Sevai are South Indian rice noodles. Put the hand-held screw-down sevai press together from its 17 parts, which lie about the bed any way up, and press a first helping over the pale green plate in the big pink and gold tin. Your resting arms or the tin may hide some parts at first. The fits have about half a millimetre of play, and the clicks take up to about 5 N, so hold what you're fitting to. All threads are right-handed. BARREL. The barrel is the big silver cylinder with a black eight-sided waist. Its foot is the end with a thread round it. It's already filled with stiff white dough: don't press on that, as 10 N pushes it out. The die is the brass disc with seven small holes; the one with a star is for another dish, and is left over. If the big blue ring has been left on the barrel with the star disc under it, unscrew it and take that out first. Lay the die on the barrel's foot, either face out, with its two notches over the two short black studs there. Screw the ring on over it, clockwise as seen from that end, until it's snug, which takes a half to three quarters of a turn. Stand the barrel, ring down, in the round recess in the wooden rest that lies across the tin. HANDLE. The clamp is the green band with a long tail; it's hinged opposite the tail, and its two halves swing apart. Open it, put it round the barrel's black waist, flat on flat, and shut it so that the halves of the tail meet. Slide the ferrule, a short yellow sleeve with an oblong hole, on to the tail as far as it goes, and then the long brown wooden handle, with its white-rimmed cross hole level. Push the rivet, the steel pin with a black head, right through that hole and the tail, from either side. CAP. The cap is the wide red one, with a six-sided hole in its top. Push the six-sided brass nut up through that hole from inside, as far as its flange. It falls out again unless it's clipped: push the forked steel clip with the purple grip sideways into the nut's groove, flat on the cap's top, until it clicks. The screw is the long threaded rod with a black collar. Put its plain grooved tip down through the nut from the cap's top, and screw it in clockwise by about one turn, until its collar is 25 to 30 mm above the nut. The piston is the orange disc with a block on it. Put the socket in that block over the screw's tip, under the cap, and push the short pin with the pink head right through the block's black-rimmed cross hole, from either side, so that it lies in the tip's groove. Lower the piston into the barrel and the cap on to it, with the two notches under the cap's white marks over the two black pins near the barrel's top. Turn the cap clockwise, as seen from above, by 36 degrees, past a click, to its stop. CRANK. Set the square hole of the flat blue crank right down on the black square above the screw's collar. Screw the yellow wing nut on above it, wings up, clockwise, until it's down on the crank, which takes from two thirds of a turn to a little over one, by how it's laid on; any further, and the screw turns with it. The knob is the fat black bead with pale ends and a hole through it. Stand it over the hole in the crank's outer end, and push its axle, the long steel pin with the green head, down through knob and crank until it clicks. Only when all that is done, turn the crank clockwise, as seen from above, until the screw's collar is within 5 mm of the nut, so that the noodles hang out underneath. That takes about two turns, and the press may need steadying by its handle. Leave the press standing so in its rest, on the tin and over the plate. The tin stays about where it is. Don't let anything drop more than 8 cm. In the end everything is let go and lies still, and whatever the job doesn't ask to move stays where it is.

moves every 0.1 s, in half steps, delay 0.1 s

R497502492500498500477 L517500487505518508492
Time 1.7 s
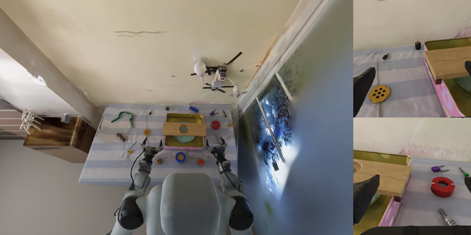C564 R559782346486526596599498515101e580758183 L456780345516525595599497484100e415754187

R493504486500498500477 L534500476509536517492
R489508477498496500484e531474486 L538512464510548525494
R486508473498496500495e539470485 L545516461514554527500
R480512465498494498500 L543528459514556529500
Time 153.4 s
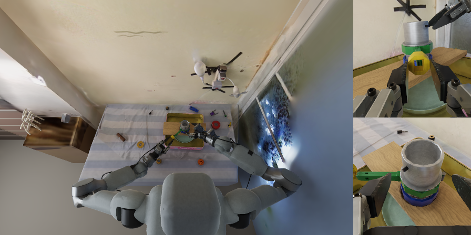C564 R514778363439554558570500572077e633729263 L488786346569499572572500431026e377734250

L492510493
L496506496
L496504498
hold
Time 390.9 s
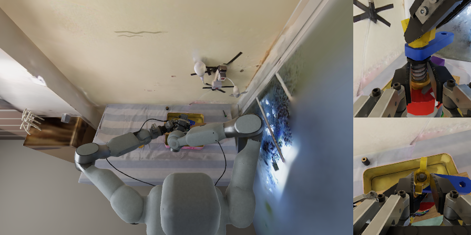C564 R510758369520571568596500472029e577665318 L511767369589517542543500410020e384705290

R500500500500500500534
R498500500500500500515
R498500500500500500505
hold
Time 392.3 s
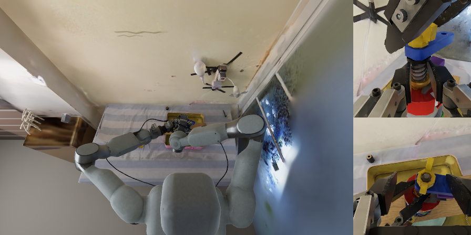C564 R509757370512571570598500483063e583664315 L511767369589517542543500410020e384705290

R500494494500420500500
R509496491498414498500
R509498491498408498500
R514498497500414500500
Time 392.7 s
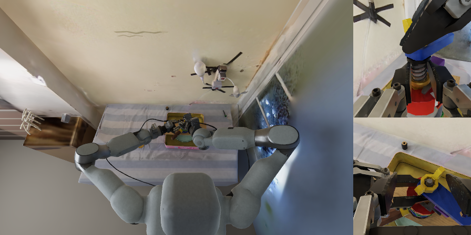C564 R506756368464570561586500551063e611664299 L511767369589517542543500410020e384705290

R516498507500424500500
R519502509500454498500
R521500513500466498500
R506500502500456500500
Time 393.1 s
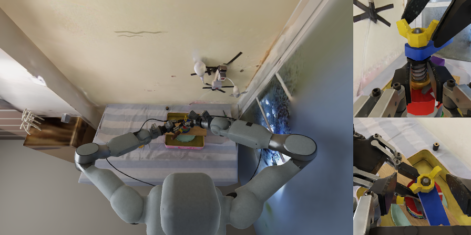C564 R507756367441570539556500583063e621665290 L511767369589517542543500410020e384705290

R511498513500476500500
R511500513
hold
hold
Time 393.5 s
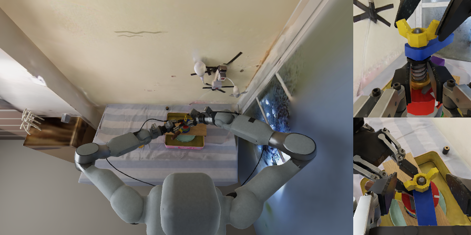C564 R509756368437570533547500588063e620665292 L511767369589517542543500410020e384705290

hold
R498500498500482498500
R498500498500466498500
R503498510500460500500
R507502510500456500500
R507502512502458500500
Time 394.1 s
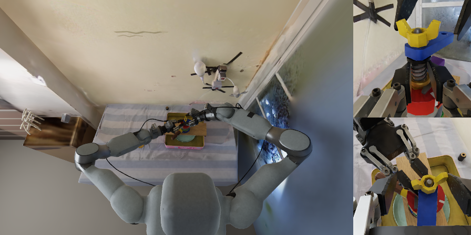C564 R508756366431571515522501598063e616664295 L511767369589517542543500410020e384705290

R507502514502460500500
R505502512500478498500
R503500516
R502498504
